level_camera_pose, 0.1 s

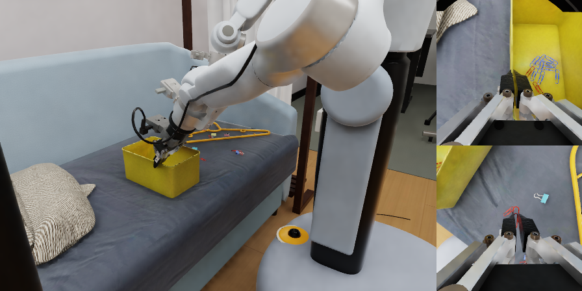R -55 372 1016, -26 96 -11, -2 11 99, 6. L -168 396 778, -47 81 35, 60 0 80, 3. Camera 484, 0 40 92, 100 0 0
R486593504474596489498511599006 L458599445453581535560500580003

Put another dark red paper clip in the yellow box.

R479589490468594487502515599000 L458599445453581535560500580000
